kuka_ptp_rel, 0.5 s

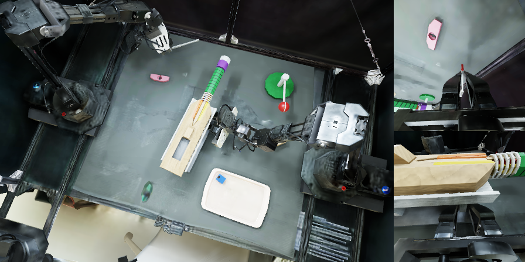R joints -6 27 45 7 -53 -2, 70 11 38, 19 92 -34, 98 -20 0, 16. L joints 52 8 25 -4 45 -162, 306 207 75, 12 -17 -98, 81 58 0, 4. Camera -204 -40 936, 24 7 -97, 26 -97 0

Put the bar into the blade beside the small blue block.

R: PTP_REL {A1 2.62, A2 0.23, A3 -0.67, A4 -0.03, A5 0.64, A6 -0.34}
R: GRIP(1.4)
L: GRIP(0.0)
